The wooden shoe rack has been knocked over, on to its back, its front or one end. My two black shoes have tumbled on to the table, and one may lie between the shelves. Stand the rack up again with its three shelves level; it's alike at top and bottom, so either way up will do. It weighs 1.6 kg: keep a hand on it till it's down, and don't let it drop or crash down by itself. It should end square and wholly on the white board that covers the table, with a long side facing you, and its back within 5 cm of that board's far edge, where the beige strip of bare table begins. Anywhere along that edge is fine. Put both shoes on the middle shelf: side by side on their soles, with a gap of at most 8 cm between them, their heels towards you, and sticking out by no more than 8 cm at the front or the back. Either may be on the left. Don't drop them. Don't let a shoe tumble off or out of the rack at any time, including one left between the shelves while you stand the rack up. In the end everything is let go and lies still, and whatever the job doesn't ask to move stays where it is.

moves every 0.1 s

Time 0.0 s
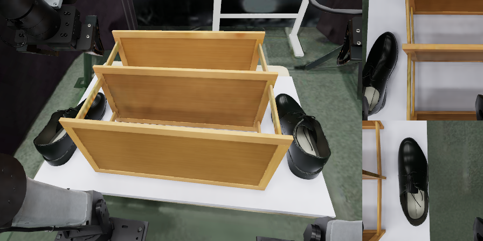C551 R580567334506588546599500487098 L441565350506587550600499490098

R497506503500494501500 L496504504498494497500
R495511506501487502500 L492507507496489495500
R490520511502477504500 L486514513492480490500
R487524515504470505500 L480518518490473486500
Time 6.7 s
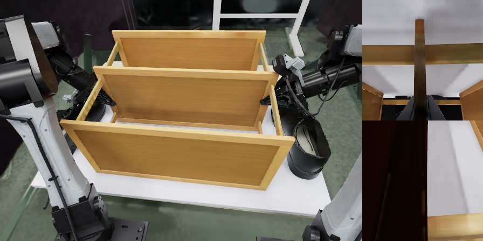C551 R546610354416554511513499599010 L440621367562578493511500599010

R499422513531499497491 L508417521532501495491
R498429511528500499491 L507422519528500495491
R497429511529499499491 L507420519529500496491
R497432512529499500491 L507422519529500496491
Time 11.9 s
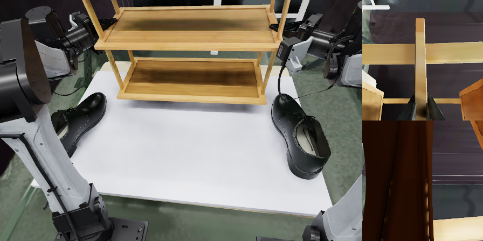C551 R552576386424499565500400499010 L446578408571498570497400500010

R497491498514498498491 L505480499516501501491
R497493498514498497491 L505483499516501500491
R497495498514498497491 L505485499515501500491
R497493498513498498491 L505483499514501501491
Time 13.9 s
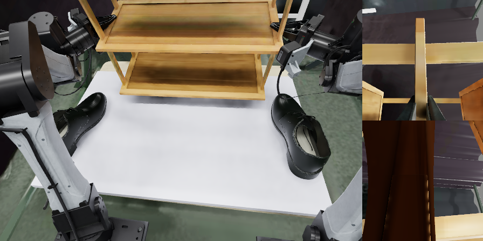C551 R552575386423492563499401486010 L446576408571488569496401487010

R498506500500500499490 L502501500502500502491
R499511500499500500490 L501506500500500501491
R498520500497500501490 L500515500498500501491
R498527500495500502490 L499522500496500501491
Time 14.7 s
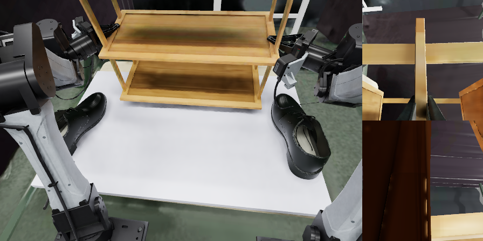C551 R552585385423494563500400490010 L447583409572492569498400491010

R497535501489500502491 L497535499490499500491
R496534501490500502491 L496534499490499500491
R496528501491500501491 L496528499492499500491
R496523501492500501491 L496524499493499500491
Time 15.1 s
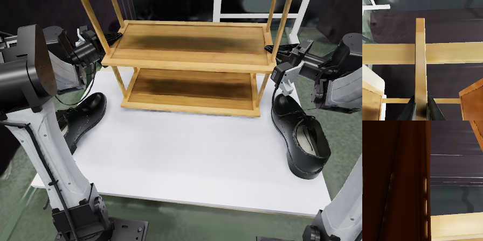C551 R552591385423496564501400496010 L447590409572497569499400496010

R496519501494500501491 L496520499494499500491
R496518501494500501491 L496520498494499500491
R496518501494500501491 L496522498494499500491
R496516501494500501491 L496522498494499499491
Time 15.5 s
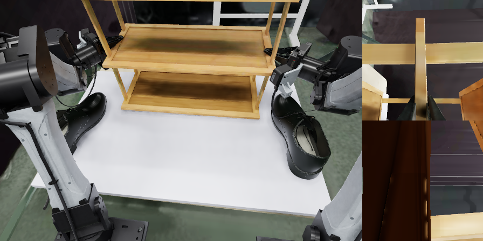C551 R552594385423497564501400497010 L447592409572498569499400498010

R496514501494500500491 L496520498495499499491
R496512501494500500491 L496519498494499499491
R496510501495500501491 L496519498494499499491
R496509501495500501491 L496516498495499499491
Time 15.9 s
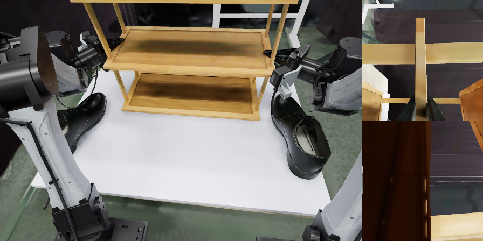C551 R552595385423498564501400498010 L447594409573499569499400499010

R496509501495500501491 L496516498495499499491
R496508501495500501491 L496516498495499499491
R496508501495500501491 L496516498495499499491
R496508501496500501491 L496515498495499499491
R497508501495500501491 L496515497495499499491
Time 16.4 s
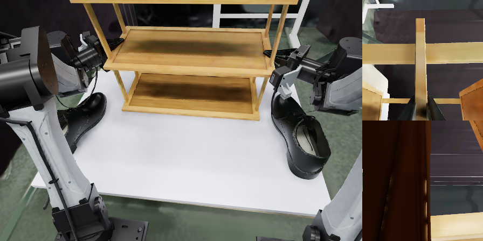C551 R552595385423498564501400498010 L447594409572498569499400499010

R497508501495500501491 L496515497495499500491
R497508501495500501491 L496515497495499499491
R497508501495500501491 L496515497495499499491
R497508501495500501491 L496515497495499499491
R496507500495500501491 L496515497494499499491
R496506500494500501491 L496515496493499499491
R497505499493500502491 L496515496492499499491
R497504498492500502491 L497515495491499499491
R497504498491500502491 L497515494491499498491
R497504497490500503491 L497515493490499498491
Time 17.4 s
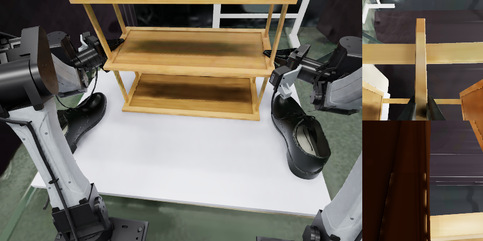C551 R552595385423499564500400499010 L446595409572499569499400500010

R497507497491500503491 L498515492490500498491
R497510498491500503491 L498515492489500498491
R498513498491500504491 L498518492489500498491
R498515498491500504491 L498520492489500498491
R498517498491500504491 L498523492489500498491
R497518498491500504491 L498525492489500498491
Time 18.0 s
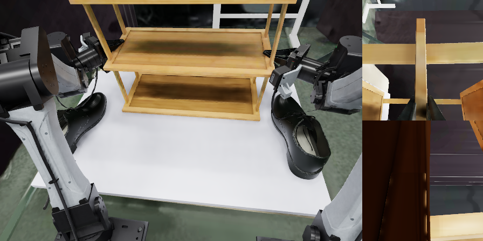C551 R551595385423499564500400499010 L446595409572499569499400501010

R498518498491500504491 L498527492489500498491
R498518498491500504491 L498528492489500497491
R498518499491500504491 L499527492489500497491
R498517499491500504491 L499527492489500497491
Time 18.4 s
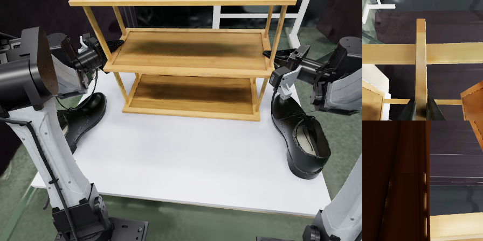C551 R551595385423499564500400498010 L446596409572499569499400500010

R498517499490500504491 L499526493489500497491
R498517499490500504491 L499526493489500497491
R498517499490500504491 L499526493489500497491
R498517499490500504491 L499526493489500497491
R498517499490500504491 L499526494489500497491
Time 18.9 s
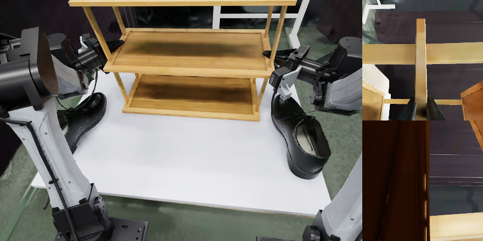C551 R551595385423499564500400498010 L446596408572499569499400500010

R498517499490500504491 L499526494489500497491
R498517499490500504491 L499526494489500497491
R498517500490500504491 L499526494489500497491
R498513499490500504491 L499522493489500497491
R498510498490500504491 L499519492489500497491
R498504497490500504491 L498513491489500497491
R498498495490500504491 L498507490489500497491
R498495494490500504491 L498504488489500497491
R497493493491500504491 L498502487489500497491
R497496494492500504491 L498504488490500498491
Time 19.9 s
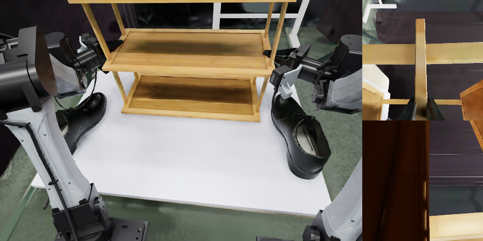C551 R551594384423501564500400501010 L446595408572500570498400502010

R498498495493500504491 L499507489491500498491
R498503496493500504491 L499511490491500497491
R498507496494500503491 L499514490491500497491
R498507496494500503491 L499515490492500497491
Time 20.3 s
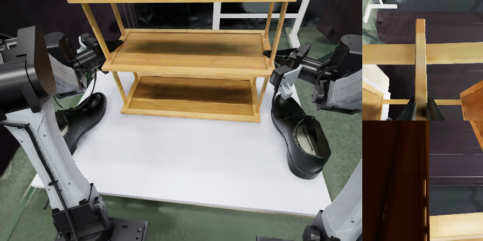C551 R551594383423501564500400501010 L446595407572501570499400502010

R498510497493500504491 L499518491491500497491
R499512497493500504491 L499520492491501497491
R499514498493500504491 L500522492491501497491
R499516498493500504491 L500524493491501497491
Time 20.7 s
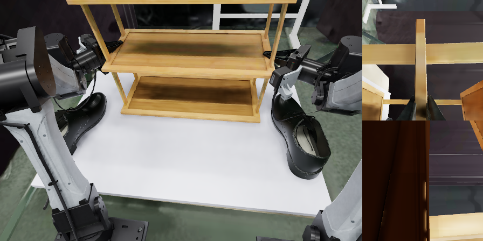C551 R551594383423500564500400500010 L446595407572500570499400502010

R499518499493500504491 L500526493491501497491
R499517499492500504491 L500526494490501497491
R499517500492500504491 L500526494490500497491
R499517500492500504491 L500526494490500497491
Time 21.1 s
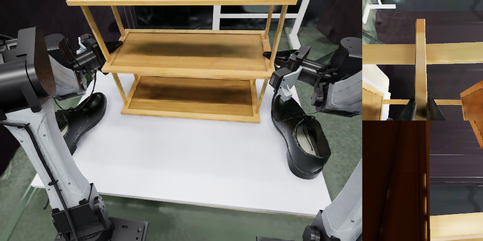C551 R551594383423500564500400500010 L446595407572500570499400501010

R499517500492500504491 L500525494490500497491
R499516500492500504491 L500525494490501497491
R499516500491500503491 L500525495490501498491
R499516500491500503491 L500525495489501497491
R499516500491500503491 L500525495489501497491
R499516500491500504491 L500525495489501497491
R499516500491500504491 L500525495489501497491
R499517501491500504491 L500526496489501498491
R499518501491500504491 L500527496489501498491
R500519503491500504491 L500528498489501498491
R500521504490500504491 L501530499488501498491
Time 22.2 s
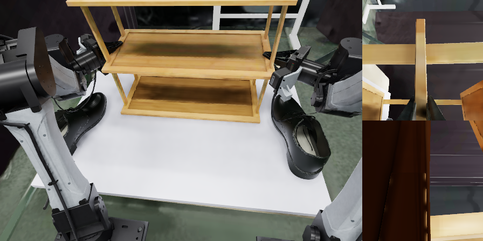C551 R551594383423499564500400499010 L446595406572499570499400501010

R500522506490500504491 L501531500488501498491
R500523507490500504491 L501532502488501498491
R500524507489500504491 L501533502488501498491
R501524507489501504491 L501533502487500497491
